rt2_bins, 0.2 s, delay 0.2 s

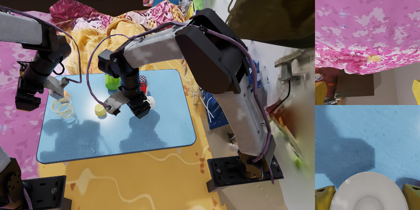R 263 4 72, -6 -2 -100, 86 51 -6, 71. L 299 351 147, -11 68 -72, -99 -16 1, 94. Camera -101 -4 662, 52 -11 -84, -12 -99 6

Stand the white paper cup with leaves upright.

0 128 128 128 126 129 128 68 128 128 128 128 128 128 1
